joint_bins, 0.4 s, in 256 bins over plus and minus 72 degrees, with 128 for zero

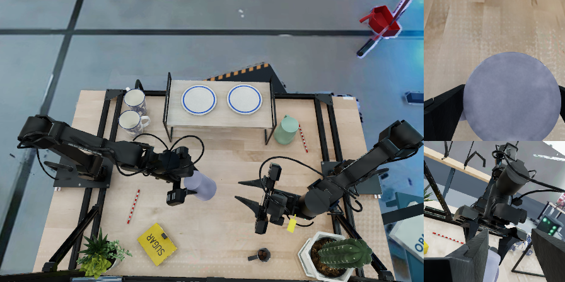R joints 35 80 48 30 49 -24, -118 -60 304, 25 97 -3, 87 -21 44, 36. L joints -9 79 52 -17 -3 -11, -57 78 158, -7 -70 -71, -100 0 9, 73. Camera -289 16 1026, 40 1 -92, 2 -100 0

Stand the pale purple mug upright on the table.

128 128 128 128 128 128 114 127 112 96 198 122 104 103
